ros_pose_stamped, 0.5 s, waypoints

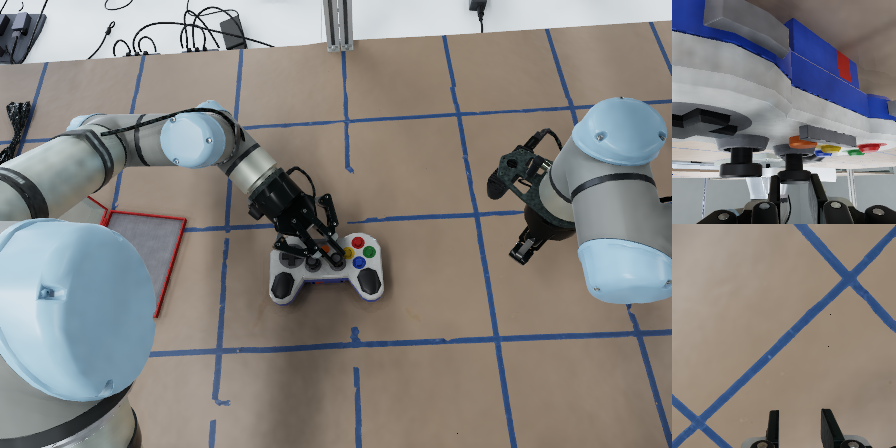R 435 -282 122, 0 0 -100, 71 -70 0, 30. L 454 25 81, -63 -64 -44, 71 -70 0, 22. Camera 171 -12 823, 42 4 -91, -3 -100 -6
right_pose: {position: {x: 0.4346, y: -0.2822, z: 0.1218}, orientation: {x: 0.923, y: 0.385, z: -0.001, w: 0.001}}
right_gripper: {position: 0.0304}
left_pose: {position: {x: 0.4540, y: 0.0255, z: 0.0810}, orientation: {x: 0.782, y: 0.326, z: -0.490, w: 0.206}}
left_gripper: {position: 0.0218}

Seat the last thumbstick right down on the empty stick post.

right_pose: {position: {x: 0.4347, y: -0.2821, z: 0.1219}, orientation: {x: 0.923, y: 0.385, z: -0.001, w: 0.001}}
right_gripper: {position: 0.0302}
left_pose: {position: {x: 0.4540, y: 0.0255, z: 0.0790}, orientation: {x: 0.781, y: 0.326, z: -0.491, w: 0.206}}
left_gripper: {position: 0.0036}
